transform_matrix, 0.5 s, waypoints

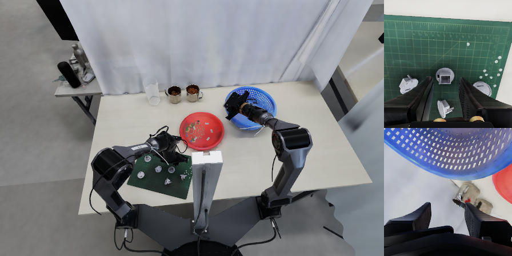R 490 -203 166, 78 28 -56, -59 62 -52, 49. L 218 110 67, 2 1 -100, -28 -96 -1, 36. Camera -161 35 972, 53 -3 -85, -6 -100 0
right matrix: -0.204 -0.591 0.780 0.490 -0.734 0.620 0.277 -0.203 -0.648 -0.516 -0.561 0.166; gripper: 0.049
left matrix: 0.960 -0.279 0.015 0.218 -0.279 -0.960 0.006 0.110 0.013 -0.010 -1.000 0.067; gripper: 0.036

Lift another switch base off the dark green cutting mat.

right matrix: -0.157 -0.610 0.777 0.484 -0.721 0.609 0.331 -0.187 -0.675 -0.508 -0.535 0.171; gripper: 0.050
left matrix: 0.971 -0.241 0.000 0.202 -0.241 -0.970 0.003 0.118 -0.001 -0.002 -1.000 0.060; gripper: 0.037
